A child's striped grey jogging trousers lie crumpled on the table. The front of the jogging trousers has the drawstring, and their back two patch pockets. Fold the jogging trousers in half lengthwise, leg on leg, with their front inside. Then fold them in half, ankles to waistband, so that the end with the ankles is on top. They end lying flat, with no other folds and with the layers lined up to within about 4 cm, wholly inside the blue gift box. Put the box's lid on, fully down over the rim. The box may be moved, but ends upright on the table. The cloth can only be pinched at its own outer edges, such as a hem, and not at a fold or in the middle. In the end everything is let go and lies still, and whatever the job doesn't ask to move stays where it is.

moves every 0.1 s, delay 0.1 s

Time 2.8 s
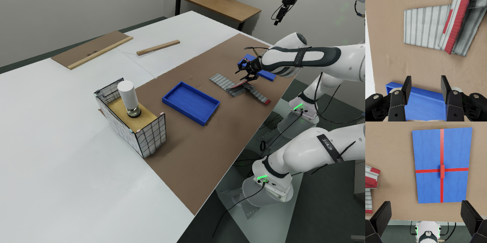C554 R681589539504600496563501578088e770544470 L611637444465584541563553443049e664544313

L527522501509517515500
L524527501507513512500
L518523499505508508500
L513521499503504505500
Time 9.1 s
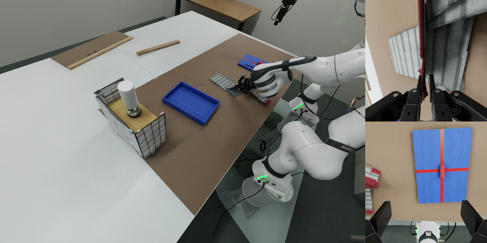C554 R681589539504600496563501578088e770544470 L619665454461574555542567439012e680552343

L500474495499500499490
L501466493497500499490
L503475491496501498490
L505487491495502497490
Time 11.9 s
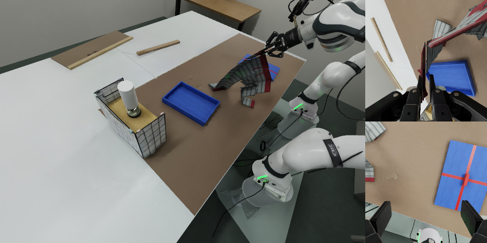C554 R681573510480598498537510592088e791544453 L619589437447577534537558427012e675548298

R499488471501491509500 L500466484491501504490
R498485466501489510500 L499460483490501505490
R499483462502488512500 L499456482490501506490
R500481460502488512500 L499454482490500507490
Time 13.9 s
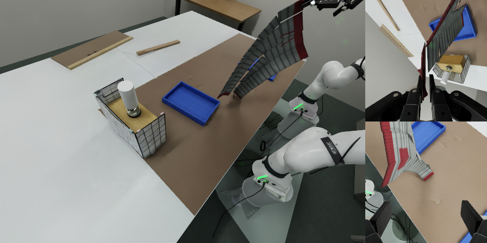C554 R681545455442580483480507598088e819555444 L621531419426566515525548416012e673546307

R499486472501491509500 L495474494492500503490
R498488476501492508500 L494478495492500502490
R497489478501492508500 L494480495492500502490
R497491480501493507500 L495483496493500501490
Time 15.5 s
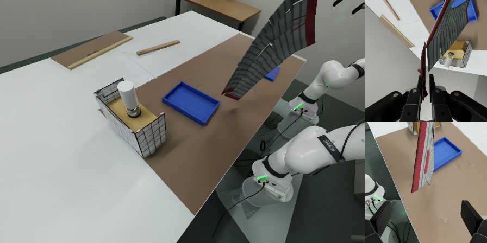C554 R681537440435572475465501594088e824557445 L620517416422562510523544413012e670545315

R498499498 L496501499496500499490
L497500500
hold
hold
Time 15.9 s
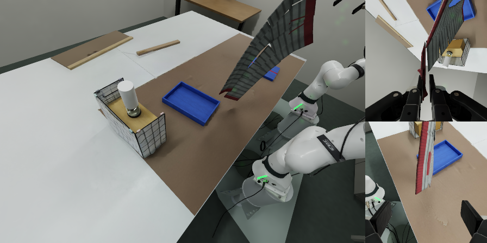C554 R681537439434570474464500593088e824557445 L619517416422562508523541412012e669544317

hold
hold
hold
hold
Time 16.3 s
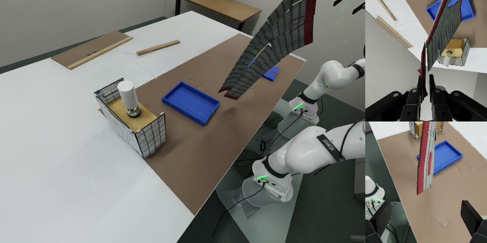C554 R681537439434570474464500593088e824557445 L619517416423563508523541412012e668544317

hold
hold
hold
hold
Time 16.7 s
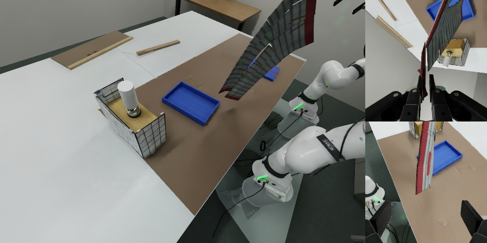C554 R681537439434570474464500593088e824557445 L619517416423563508523541412012e668544317

hold
hold
hold
hold
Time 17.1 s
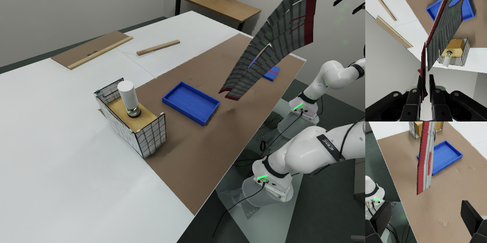C554 R681537439434570474464500593088e824557445 L619517416423563508523541412012e668544317

hold
hold
hold
hold
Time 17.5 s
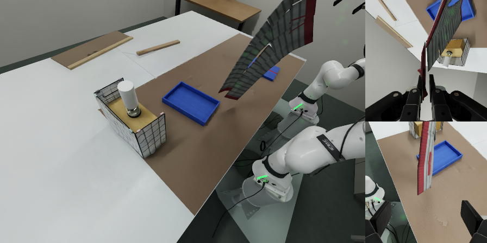C554 R681537439434570474464500593088e824557445 L619517416423563508523541412012e668544317

hold
hold
hold
hold
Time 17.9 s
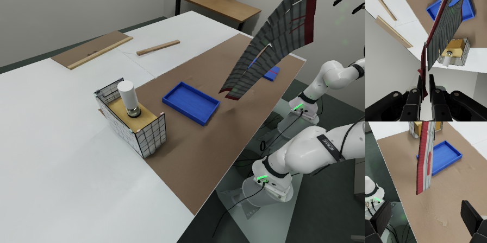C554 R681537439434570474464500593088e824557445 L619517416422563508523541412012e668544317

hold
hold
hold
hold
hold
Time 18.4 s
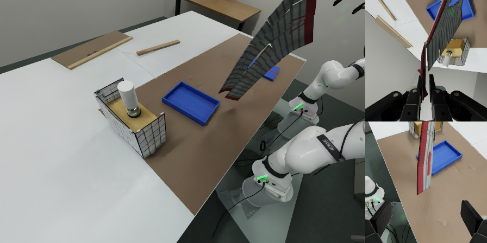C554 R681537439434570474464500593088e824557445 L619517416422563508523541412012e668544317

hold
hold
hold
hold
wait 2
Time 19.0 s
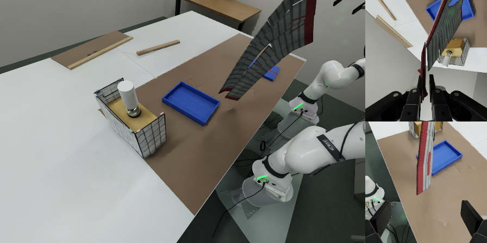C554 R681537439434570474464500593088e824557445 L619517416422563508523541412012e669544317

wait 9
R498503497500502500500
R495506495500504500500
R487514488500511501500
R481522483499517502500
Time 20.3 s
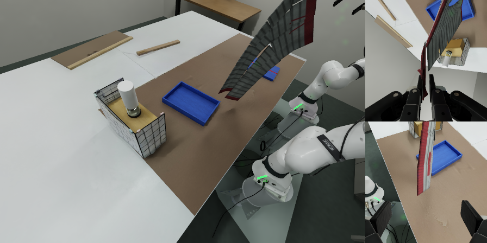C554 R679537438433570476466500594088e823558443 L619517416422563508523541412012e669544317

R477530480499522503500
R477536480499525503500
R486528489500520503500
R488527493500518503500
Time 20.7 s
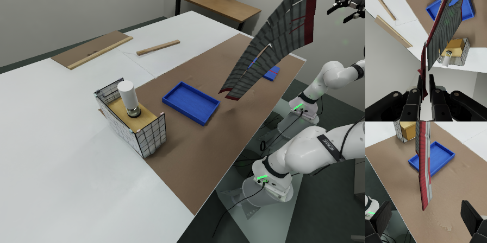C554 R671546429429569488484500599088e822559435 L619517416422563508524541412012e669544317

R486525495500518504500
R483526498500515503500
R480528500501512503500
R487520504501508502500
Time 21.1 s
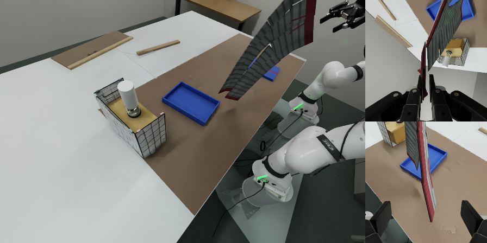C554 R665553426426568497496500600088e821561429 L619517416422563508524541412012e669544317

R488518505500506502500
R489515505500504502500
R488515503500503501500
R491511502
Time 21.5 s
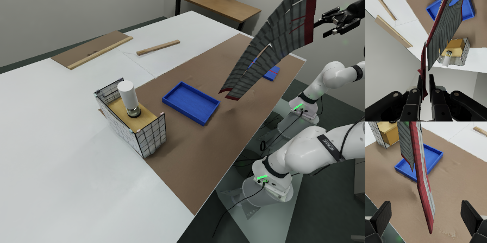C554 R661558427426567499499500600088e819561427 L619517416422562508523541412012e669544317

R492510502
R493508501
R493508501
R493509501
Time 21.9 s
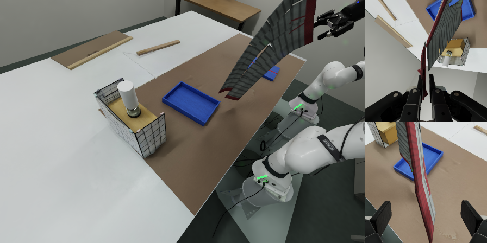C554 R658560427426567499499500600088e817560427 L619517416422562508523541412012e669544317

R494509501
R494509501
R495508501
R497506501
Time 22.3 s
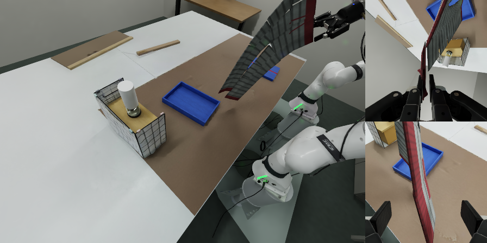C554 R656562428426568500499500600088e816559428 L619517416422562508523541412012e669544317

R499504500
R501503500500502502460
R502502500500502502460
R502502500500502502460
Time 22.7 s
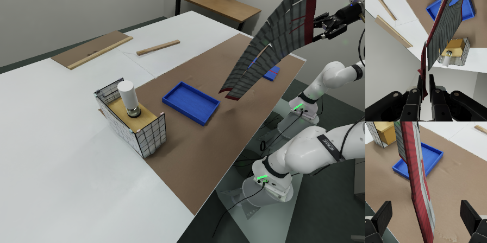C554 R655562428426567500499500600070e815559428 L619517416422562508523541412012e669544317

R503502500499502501460
R503502500500502501460
R504501500500501501460
R503501500500501501471
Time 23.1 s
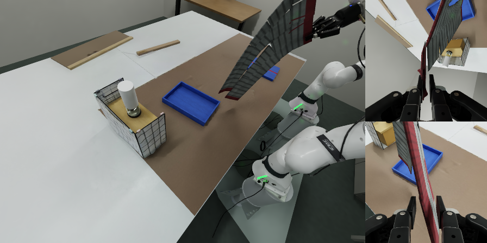C554 R654563428425567500501500600015e816559427 L619517416422562508523541412012e669544317

R503501500500500500485
R502501499500500500487
R501500499500500500487
R500500500500500500487
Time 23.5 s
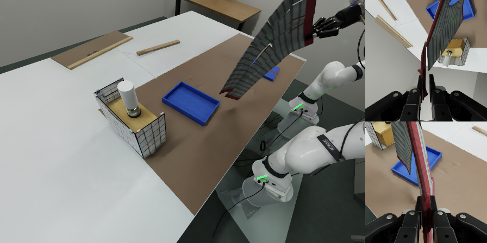C554 R655563428425566501501500600013e816560427 L619517416422562508523541412012e669544317

hold
hold
hold
hold
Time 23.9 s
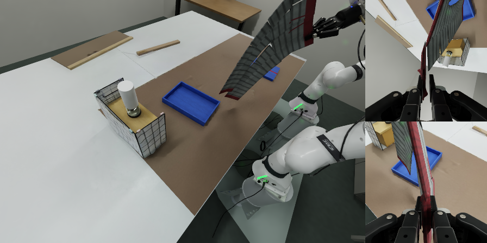C554 R655563428425566501501500600013e817560427 L619517416422563508523541412012e669544317

hold
hold
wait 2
R501498502501498498490 L502502499501500499490
R503496505502496497490 L504504499501499497490
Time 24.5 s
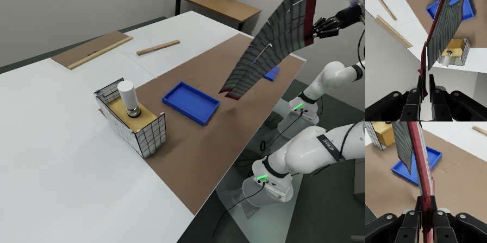C554 R655563428425566501501500600013e817560428 L619517416423563508523541412012e669544317

R508492510506492492490 L509509497503497493490
R514489515509487488490 L513514495504495490490
R517485517511483484490 L516517492505493486490
R518481518512481483490 L518518489505492484490
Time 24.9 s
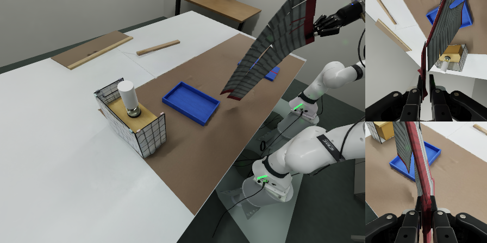C554 R658562431429570501496495600013e816559430 L622520417426567510528543414012e668544317

R517480519513480482490 L519518488505492483490
R517480519513480481490 L520518488506492482490
R517480519513479481490 L521518488506491482490
R517479519513479481490 L521518488505491482490
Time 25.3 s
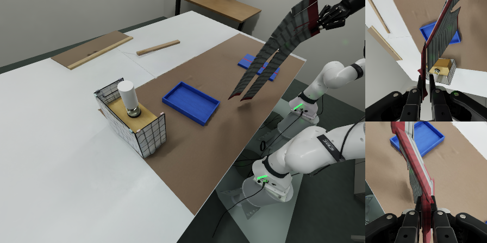C554 R665557438443582499475483595013e812554436 L627527415439579510543543421012e668544316

R517479519513479481490 L521518488505491482490
R517478520513479481490 L522518488505492482490
R517477520512479481490 L521519488505492482490
R518476521512479481490 L521520487504492483490
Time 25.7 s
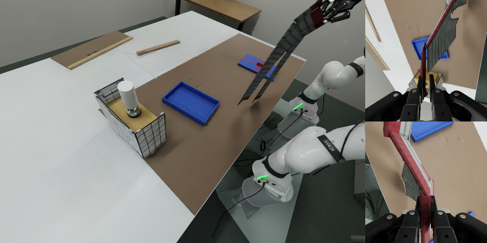C554 R671553445458591502455477586013e804549442 L633532414454588513556540428012e668544314

R518476520512480482490 L522522486504491484490
R519476519512480482490 L523522485503491484490
R523479513510481483490 L527522482502492485490
R527481507508483483490 L530521479502493486490
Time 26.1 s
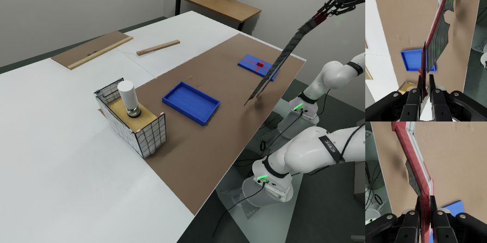C554 R676549450471595507439476576013e797546446 L638536412467593515567534434012e669545311

R533484497505485485490 L535519473500494488490
R537487489503488486490 L538518469499495489490
R530489489502491490490 L531514472497497493490
R532492485501493492490 L531513470496498494490
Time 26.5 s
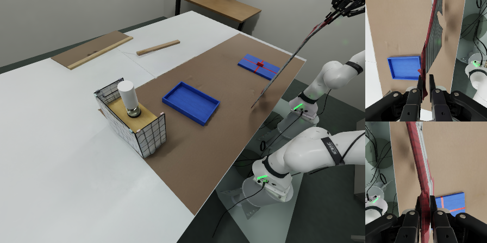C554 R685547448484598508428483567013e793545448 L649541406480597517574526438012e672546304

R535495481500494492490 L534512468494498494490
R538497478499495492490 L535512467494498494490
R541498473497496493490 L537511465493499494490
R543499468495497493490 L538511463493499495490
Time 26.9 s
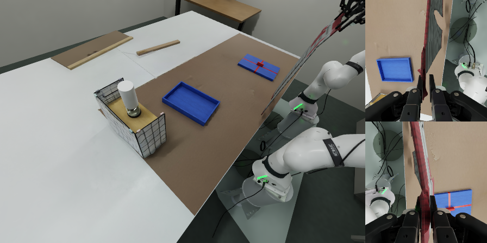C554 R694547443490599508424487564013e794545448 L659543398485598514576520439012e675548299

R543500467494498494490 L537510464493500495490
R536501473495499495490 L529508471494500496490
R532503476496499495490 L525507474494499497490
R529504479496499495490 L522507477494499497490
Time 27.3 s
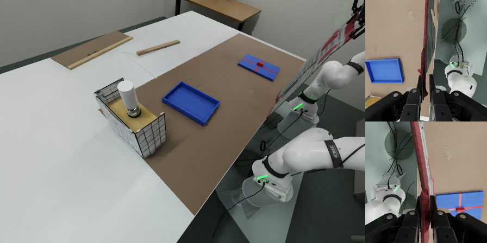C554 R703546436494600505423492563013e798546447 L668545390489599511577515438012e677550295

R527504480496500495490 L520507479494499497490
R525504482497500496490 L518507481494500497490
R522503484497500496490 L516506483495500498490
R520503485497499497490 L514506484495500498490
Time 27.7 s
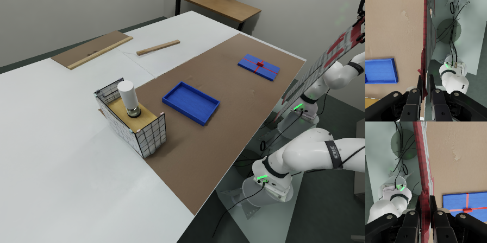C554 R708547432496600503423495563013e800547447 L673546386492599509577512438012e677550293

R519502486497499497490 L513505485495500498490
R518502487497500497490 L512505485495500499490
R518502488497500496490 L511504486495500499490
R518502488497500496490 L511504486495500499490
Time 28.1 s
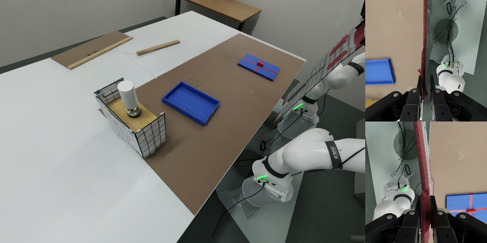C554 R710548430497600502423497563013e802547446 L675546384493599508577510437012e678551291

R516501490498499497490 L509504488495499499490
R513501491498499497490 L507504490496499499490
R512500492498499498490 L505504492496500500490
R511500493498499498490 L505504492496500500490
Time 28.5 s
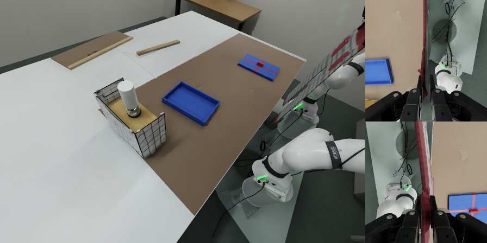C554 R712548429498600501423498563013e803548446 L676546383494600508578509438012e678551291

R510500493 L504503492496500500490
R510500493 L504503492496500500490
R508500495 L504502494497500500490
R506500497 L503501497
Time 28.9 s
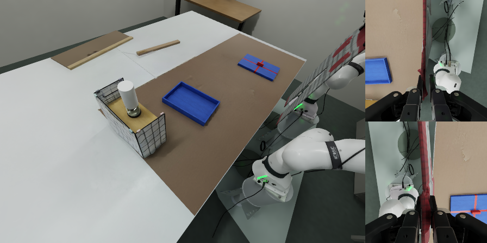C554 R713548428499600500422499563013e803548446 L677547382494600506578508438012e678551291

R503500499 L503501499
hold
hold
hold
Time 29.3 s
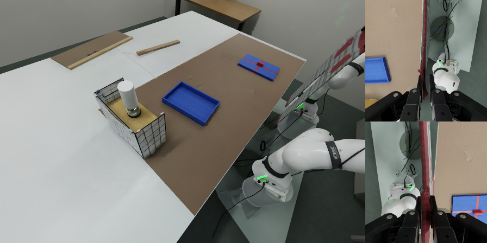C554 R715548427500600500422500563013e804548446 L678547381494600505578507438012e678551291

hold
L499499501
L499499501
L499499501
